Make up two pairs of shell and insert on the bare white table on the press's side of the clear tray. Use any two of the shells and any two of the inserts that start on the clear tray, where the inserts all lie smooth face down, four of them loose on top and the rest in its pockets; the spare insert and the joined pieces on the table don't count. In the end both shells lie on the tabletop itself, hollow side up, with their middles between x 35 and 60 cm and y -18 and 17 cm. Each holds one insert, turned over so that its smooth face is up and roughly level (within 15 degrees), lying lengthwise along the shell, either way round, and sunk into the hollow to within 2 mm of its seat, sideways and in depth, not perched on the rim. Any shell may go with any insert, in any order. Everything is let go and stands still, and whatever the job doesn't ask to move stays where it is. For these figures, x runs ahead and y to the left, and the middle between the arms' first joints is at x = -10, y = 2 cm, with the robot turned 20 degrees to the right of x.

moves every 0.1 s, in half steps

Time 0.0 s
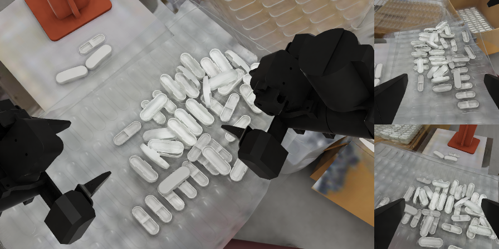C570 R518641307434566535547499589086 L468639289559564550564501423087

L502504502498500502500
L509516508493500507500
L516528513485500513500
L523544519478502520500
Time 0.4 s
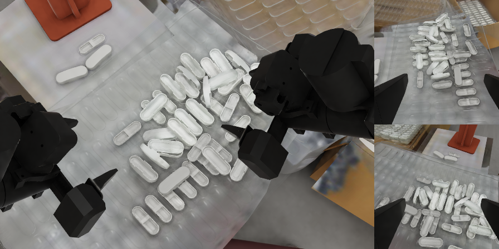C570 R518641307434566535547499589086 L470643291555571545563500423087

L528558522470502527500
L530572522466500530500
L528582522461500533500
L525590519459500535500
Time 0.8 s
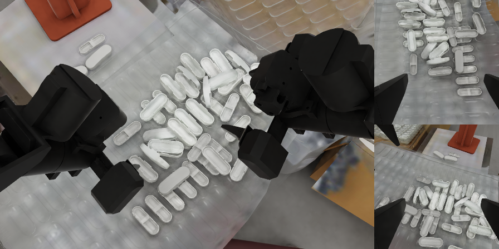C570 R518641307434566535547499589086 L475658296537590524564494423087

L519594516459498535500
L514596513459496535500
L511594508459498533500
L505586503462498529500
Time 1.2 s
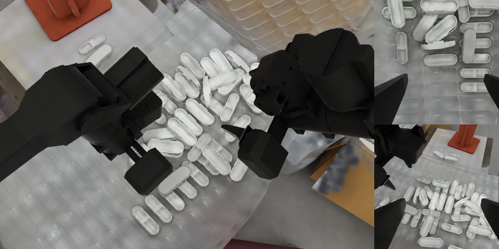C570 R518641307434566535547499589086 L478678298514599497567488427087

L500578498466496526500
L498564498471496523500
L498548498478498516500
L498526498488498510500
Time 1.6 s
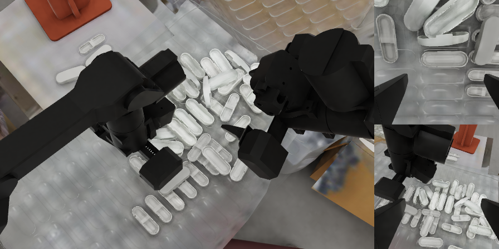C570 R518641307434566535547499589086 L477690297500598479571485431087

L500512500
hold
hold
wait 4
L502506500500500500495
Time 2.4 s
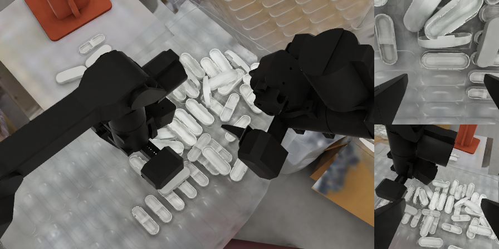C570 R518641307434566535547499589086 L477691297500598478571485431085

L504514501498500498495
L506522499498500498495
L506528499
L505528497
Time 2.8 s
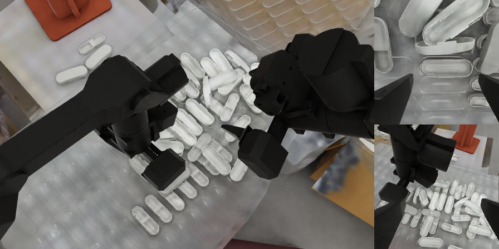C570 R518641307434566535547499589086 L478695297501597478571484432076

L505528497
L503524496
L502520498
L500512498
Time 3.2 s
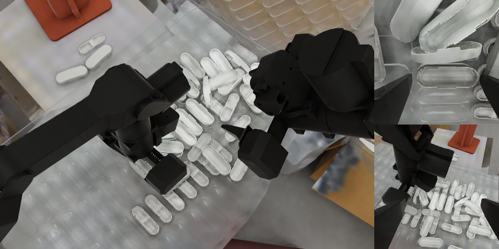C570 R518641307434566535547499589086 L478699297501598478571484431077

L502504500
L500502500500500500495
L500502500500500500495
L500502498500500500495
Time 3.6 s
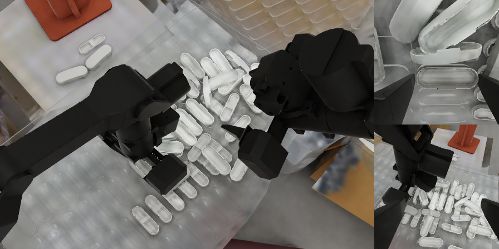C570 R518641307434566535547499589086 L479699297501598478571484431070

L500502500500500500495
L500502500500500502495
L500500500500500500495
L500500500500500500495
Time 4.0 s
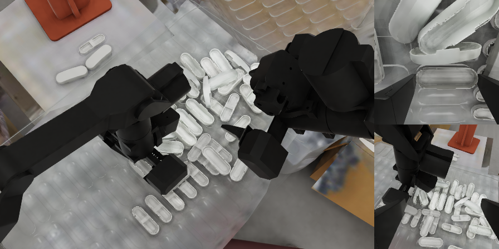C570 R518641307434566535547499589086 L479699296501598478571484432067

L500500500500500500495
L497482504502496500507
L493464507502492500500
L480456520504480501500
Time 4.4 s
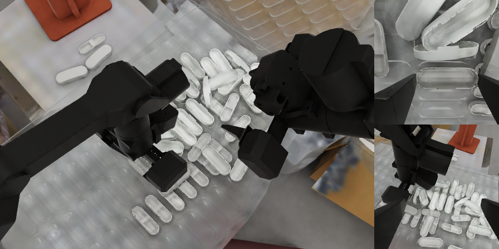C570 R518641307434566535547499589086 L478696297501598479574485434066

L469452531506470499500
L464458536508462500500
L462460537508460500500
L460462537508460500500
